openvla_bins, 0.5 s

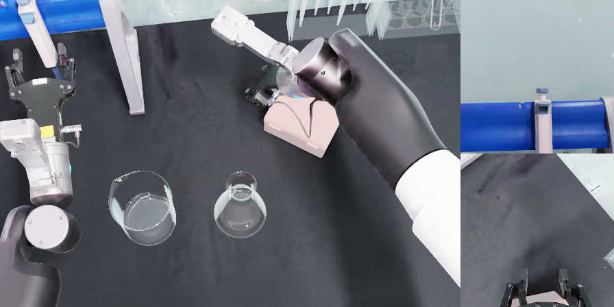R 52 -121 1056, -31 -7 95, 58 -81 12, 41. L -278 -140 915, -14 -97 22, 99 -13 5, 56. Camera 1005, 0 -36 -93

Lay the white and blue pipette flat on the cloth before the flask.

153 139 134 115 140 141 154 126 112 134 128 127 128 163
